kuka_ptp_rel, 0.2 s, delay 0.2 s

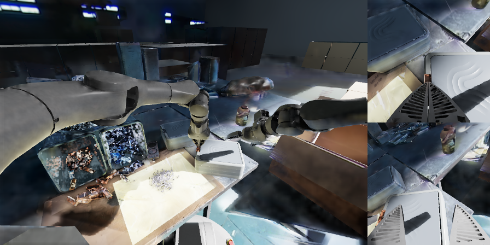R joints 31 -68 -143 -116 131 2 -32, 383 -269 168, 66 10 -74, -14 -96 -25, 119. L joints -2 3 104 -52 -141 37 49, 413 -60 117, 40 -7 -92, -18 -98 0, 0. Base. Camera -236 24 636, 87 0 -50, 0 -100 0

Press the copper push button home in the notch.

L: PTP_REL {A1 -0.74, A2 -0.61, A3 1.80, A4 0.34, A5 -0.83, A6 -0.84, A7 -1.16}
